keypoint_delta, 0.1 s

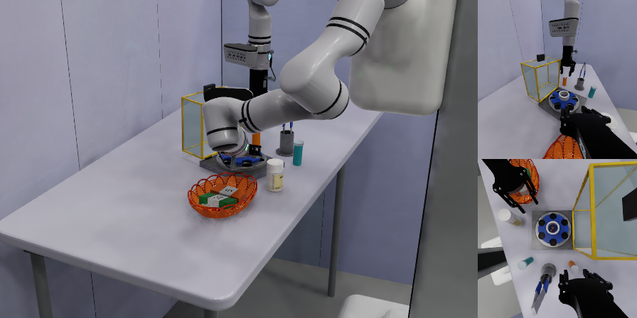R 53 507 1480, 0 100 0, -74 0 67, 45. L 15 516 1251, 14 50 85, 99 -1 -15, 40. Camera 592, 0 39 92, 100 -1 0

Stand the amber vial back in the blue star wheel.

R499507501497500503503500497 L500500500496500501505500500
